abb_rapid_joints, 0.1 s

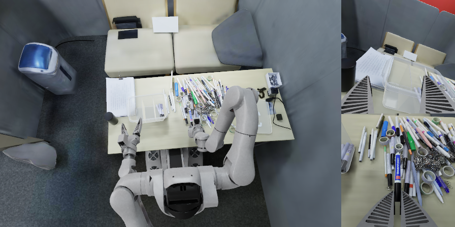R joints 50 -11 -163 -162 149 64 -45, 336 -130 86, 48 2 -88, 6 -100 1, 13. L joints 141 -18 -10 -167 -18 31 -11, 354 272 207, 93 3 -37, 15 -94 31, 119. Camera 33 34 1272, 32 -1 -95, -6 -100 -1
T_ROB_R: MoveAbsJ [49.6,-11.0,-163.3,-162.4,149.2,64.3,-44.7], vmax, fine, tool0;
T_ROB_R: g_MoveTo 13.0;
T_ROB_L: MoveAbsJ [140.6,-18.2,-10.2,-167.0,-17.8,30.7,-10.5], vmax, fine, tool0;
T_ROB_L: g_MoveTo 119.1;

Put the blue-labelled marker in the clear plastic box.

T_ROB_R: MoveAbsJ [51.4,-12.1,-163.0,-163.2,148.9,63.3,-45.2], vmax, fine, tool0;
T_ROB_R: g_MoveTo 6.4;
T_ROB_L: g_MoveTo 119.0;
